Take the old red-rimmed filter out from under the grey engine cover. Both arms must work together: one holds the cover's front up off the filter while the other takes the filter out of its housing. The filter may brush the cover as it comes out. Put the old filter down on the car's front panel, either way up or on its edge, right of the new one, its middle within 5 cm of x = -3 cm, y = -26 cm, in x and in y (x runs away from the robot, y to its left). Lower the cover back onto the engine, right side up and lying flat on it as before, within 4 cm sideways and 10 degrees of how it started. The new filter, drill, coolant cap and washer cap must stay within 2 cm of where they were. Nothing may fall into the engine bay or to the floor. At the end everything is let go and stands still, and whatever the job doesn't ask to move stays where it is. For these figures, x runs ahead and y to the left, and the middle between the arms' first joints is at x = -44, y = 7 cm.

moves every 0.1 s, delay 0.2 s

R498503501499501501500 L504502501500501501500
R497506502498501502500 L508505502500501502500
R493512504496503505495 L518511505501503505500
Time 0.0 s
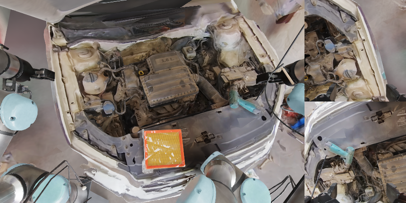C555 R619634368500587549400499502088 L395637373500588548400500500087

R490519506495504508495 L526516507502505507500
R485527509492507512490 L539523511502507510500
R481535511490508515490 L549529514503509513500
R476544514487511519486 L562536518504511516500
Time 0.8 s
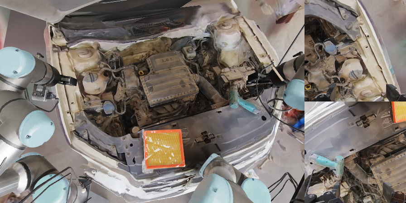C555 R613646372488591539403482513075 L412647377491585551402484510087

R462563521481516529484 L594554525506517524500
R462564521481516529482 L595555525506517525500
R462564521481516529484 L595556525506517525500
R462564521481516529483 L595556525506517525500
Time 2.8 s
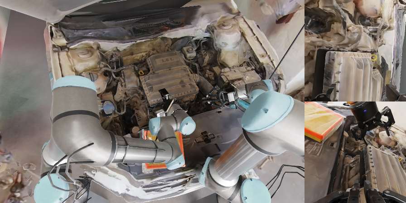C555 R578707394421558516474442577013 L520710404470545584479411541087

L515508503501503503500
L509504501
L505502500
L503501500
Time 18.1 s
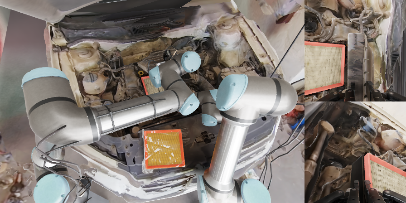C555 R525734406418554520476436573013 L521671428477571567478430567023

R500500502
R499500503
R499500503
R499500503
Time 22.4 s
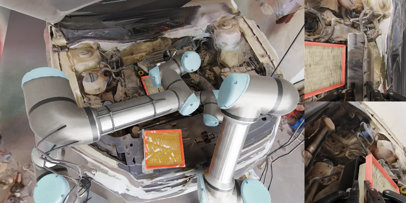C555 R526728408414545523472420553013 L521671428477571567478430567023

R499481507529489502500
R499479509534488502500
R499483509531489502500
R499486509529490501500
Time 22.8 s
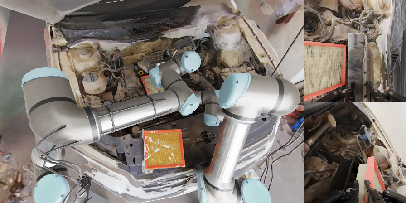C555 R526724408411540524470412536013 L521671428477571567478430567023

R499486510533489501500
R499489509531490500500
R500500500500500500500
R500500500500500500500
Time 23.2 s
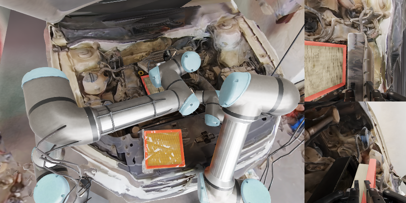C555 R526722409410535525469407518013 L521671428477571567478430567023

R501502498494502500500
R502501494495502500500
R502500493497501500500
R502499494
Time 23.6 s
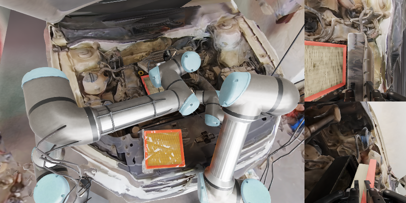C555 R526721410409534525469406515013 L521671428477571567478430567023

R502500496
R501500498
hold
hold
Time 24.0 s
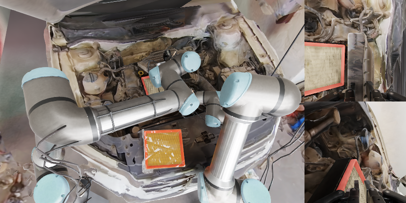C555 R527721408410535525469406517013 L521671428477571567478430567023

hold
R501500497
R502500494
R504500488498501499500
R506500483495502499500
R505501483489505498500
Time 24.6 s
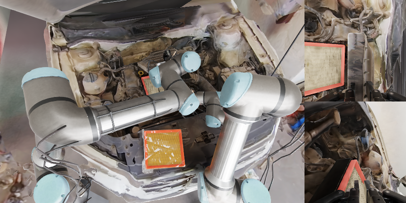C555 R527721407410535525469407517013 L521671428477571567478430567023

R504502483483507498500
R503503485477510497500
R502503487474512496500
R501503488471513496500
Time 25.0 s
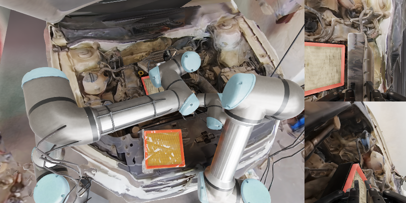C555 R528721403411537525469408525013 L521671428477571567478430567023

R500503489470513496500
R499504490470513496500
R499505490470513496500
R498511493474511496500
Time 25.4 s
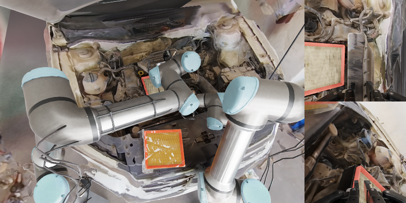C555 R528722400414545524471418549013 L521671428477571567478430567023

R498517496478510497500
R497523501485507498500
R497527505491504498500
R496527508495502499500
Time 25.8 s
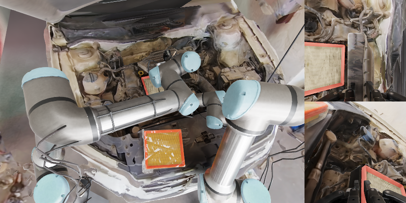C555 R528724398418552522475432569013 L521671428477571567478430567023

R496525510
R496520510
R496515508
R497510506
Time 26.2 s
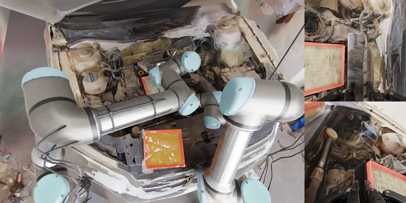C555 R527730400419554521476436573013 L521671428477571567478430567023

R498506504
R499504502
R499503501
R499502501
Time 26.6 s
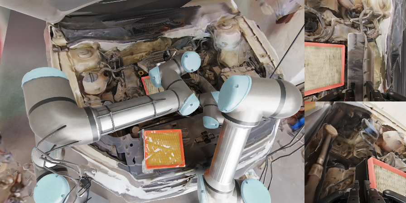C555 R527733402419554520476436573013 L521671428477571567478430567023

hold
hold
hold
hold
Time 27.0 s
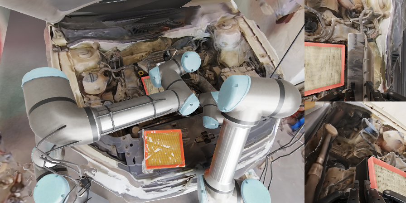C555 R527733402419554520476436573013 L521671428477571567478430567023

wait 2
R500500501
R500500502
R499500503
R499501503
R499501502
R499501503
R499501503
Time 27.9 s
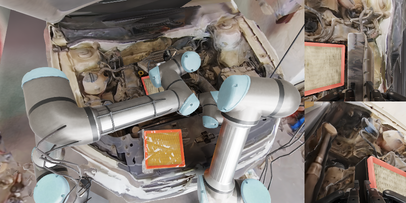C555 R526733403419554520476436573013 L521671428477571567478430567023

R499501503
R499501503
R499501503501500500500
R499501503
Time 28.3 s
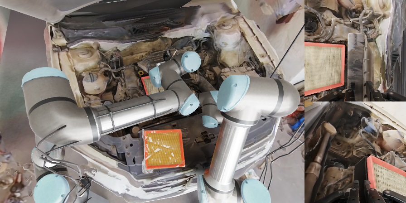C555 R526734403419554520476436573013 L521671428477571567478430567023

R499501503
R498501503
R499501503
R498501503
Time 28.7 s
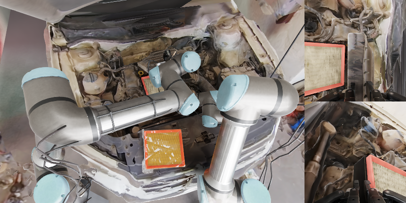C555 R526734404419554521476436573013 L521671428477571567478430567023

R499501503
R499500503
R499500503
R499500503
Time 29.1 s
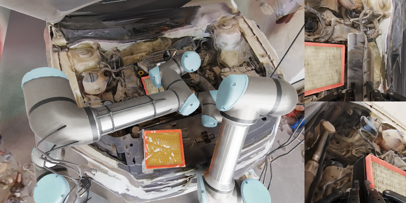C555 R526734405419554521476436573013 L521671428477571567478430567023

R499501503
R499501502
R499501502
R499500502
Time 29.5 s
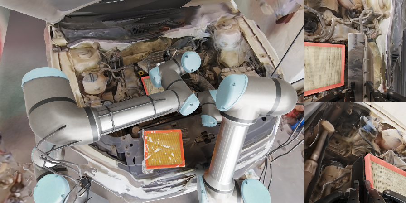C555 R525734406419554521476436573013 L521671428477571567478430567023

R499500502
R499500502
R499500502
R499500502
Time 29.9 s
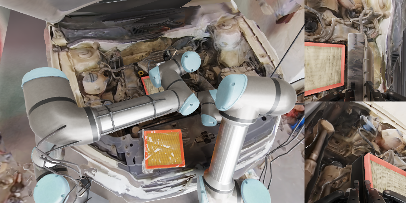C555 R525734406419554521476436573013 L521671428477571567478430567023

R499500502
R499500502
R499500502
R499500502
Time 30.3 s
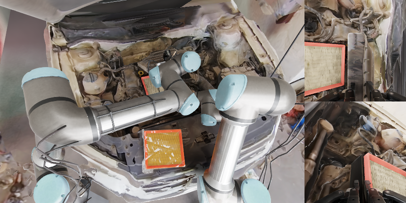C555 R525734407419554521476436573013 L521671428477571567478430567023

R499500502
R500500500
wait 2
R501499498
R502499498
R502499497
R502498498
R502498499
R502498499
hold
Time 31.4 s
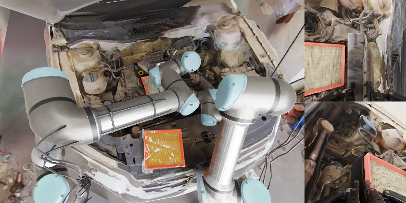C555 R525734406419554521476436573013 L521671428477571567478430567023

hold
hold
hold
hold
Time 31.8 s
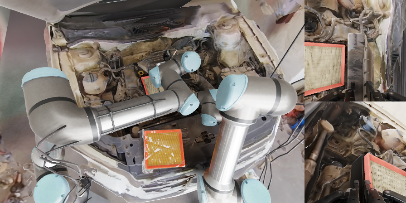C555 R526734406419554521476436573013 L521671428477571567478430567023

hold
R499502500
R499503501
R499503502
R498503502
R498503503
R498502503
R498501503
R498500503
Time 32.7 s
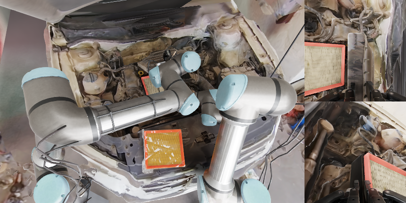C555 R526734406419554521476436573013 L521671428477571567478430567023

R498499503
R499499502
R499498502502499501500
R499496502503499501500
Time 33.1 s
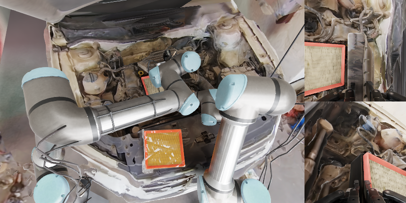C555 R525734407419554521476436573013 L521671428477571567478430567023

R499494502505498501500
R499493502506497502500
R499491502507497502500
R499490501509496502500
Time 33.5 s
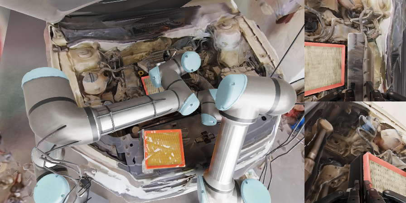C555 R525733407418554521476435572013 L521671428477571567478430567023

R500489501510496503500
R500488501511495503500
R500487501512495503500
R500487502512494503500
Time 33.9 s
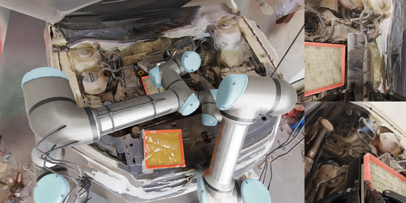C555 R525732407417551522475430567013 L521671428477571567478430567023

R500487502513494502500
R500487502513494502500
R500487503514494502500
R500487503515493502500
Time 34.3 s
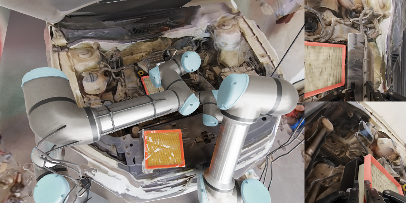C555 R525729407415547523473423558013 L521671428477571567478430567023

R500488503516493502500
R500488503516493502500
R500489504516493502500
R500489504516494502500
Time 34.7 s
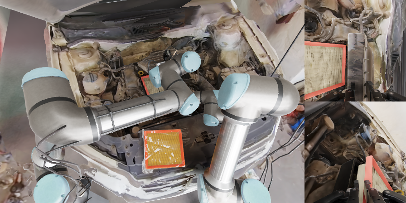C555 R525726408413543524471417547013 L521671428477571567478430567023

R500490504516494502500
R500491504516494501500
R500492504516494501500
R500492504516494501500
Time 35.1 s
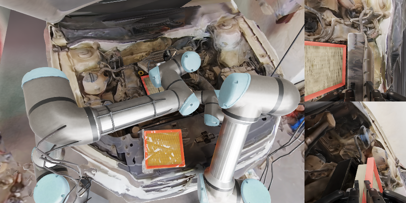C555 R526723409411539524470411534013 L521671428477571567478430567023

R500493504516494500500
R500494504516494500500
R500495504516495500500
R500496504516495500500
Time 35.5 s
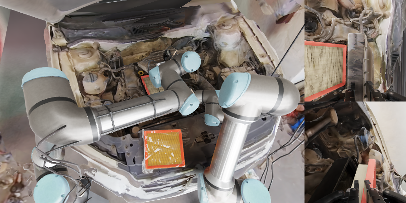C555 R526721409410535525469407520013 L521671428477571567478430567023

R500496504516495500500
R500497504516495500500
R500498504516496499500
R500499503516496499500
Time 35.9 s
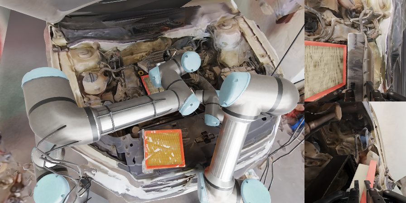C555 R526720410409532525468405506013 L521671428477571567478430567023

R500499503516496499500
R501500502516496499500
R501500502515497499500
R501500502515497499500
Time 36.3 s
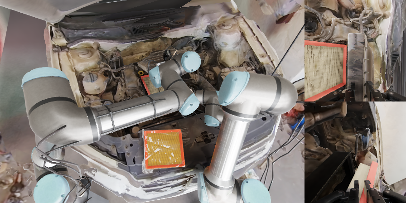C555 R526719411408530526467406492013 L521671428477571567478430567023

R501501502513497499500
R500501502512498499500
R500502502511498499500
R500501503510498499500
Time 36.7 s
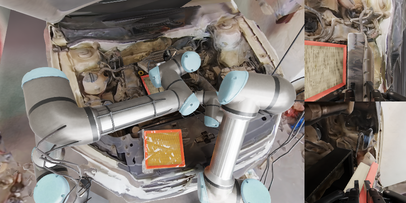C555 R526719411408528527467408480013 L521671428477571567478430567023

R500501503508499499500
R500501502505499499500
R500501502503500499500
R500501502
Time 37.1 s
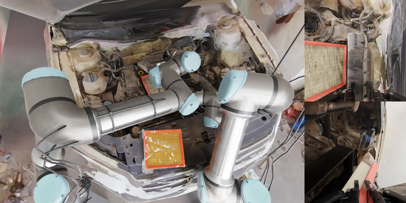C555 R526719411408526528466410472013 L521671428477571567478430567023

R500502502
R499502502
R499502502
hold
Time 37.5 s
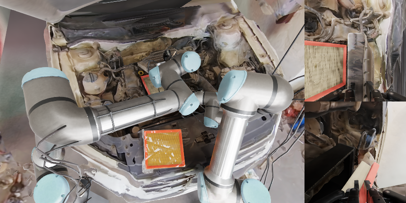C555 R526719412408526529465411470013 L521671428477571567478430567023

hold
hold
R500501500
R499499500500500500509
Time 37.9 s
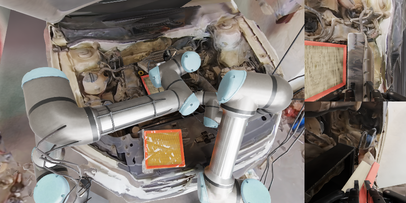C555 R526719412408526529465411470014 L521671428477571567478430567023

R500500500500500500509
R500500500500500500509
R500500499500500500509
hold
hold
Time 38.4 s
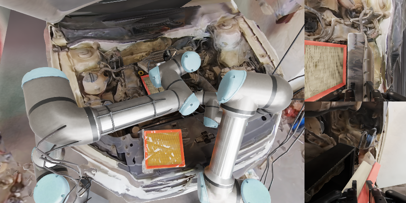C555 R526719412408526529465411470021 L521671428477571567478430567023

hold
R500498498
R500496498
R500495499
R501494500
R500493500496500501506
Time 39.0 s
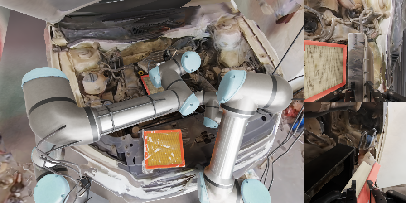C555 R526719412408526529465411470022 L521671428477571567478430567023

R499491500493501502506
R498489502488501504510
R498486503484500506510
R498483506479501508506
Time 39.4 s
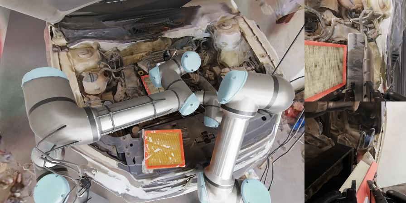C555 R526718412408526528466410472025 L521671428477571567478430567023

R498481507475502509505
R498480509472504509500
R498480510470505510500
R498482510470506509494
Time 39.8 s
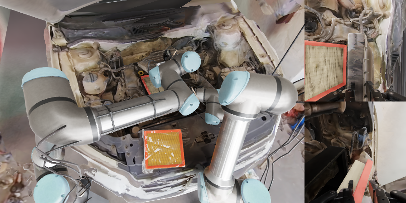C555 R525714413406525525472405487032 L521671428477571567478430567023

R498484510470507509494
R498486509473508508490
R499489508474508507490
R499492506479507506491
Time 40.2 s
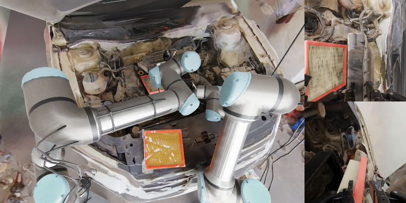C555 R525710415406523524480403513030 L521671428477571567478430567023

R499496504483506504492
R499499502489504503477
R499501501493502502478
R499502500496501501481
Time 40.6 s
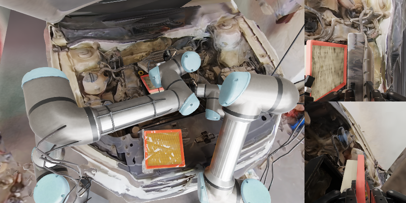C555 R525708417406522526487406531021 L521671428477571567478430567023

R500501500498500500481
R500498499499500500487
R500496498499500500488
R501490496500500500488
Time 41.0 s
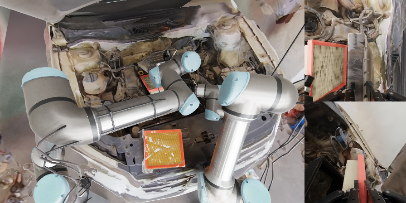C555 R525708417406522526488407535013 L521671428477571567478430567023

R502483493
R505477487
R507472482
R509469477
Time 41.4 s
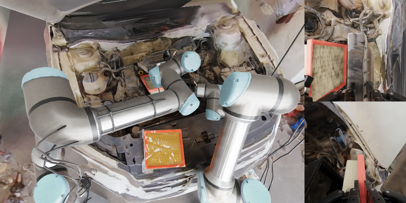C555 R525706416406522526488407536013 L521671428477571567478430567023

R510467473
R509471475
R508476478
R505483485
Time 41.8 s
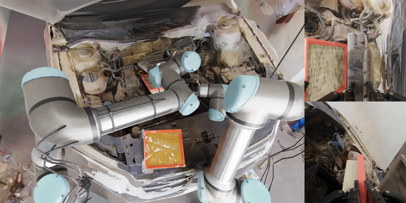C555 R527700411406522526488407536013 L521671428477571567478430567023

R503489490
R502494495
R501496497
R501498499
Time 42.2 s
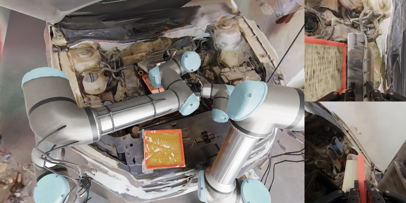C555 R528695407406522526488407536013 L521671428477571567478430567023

hold
hold
hold
hold
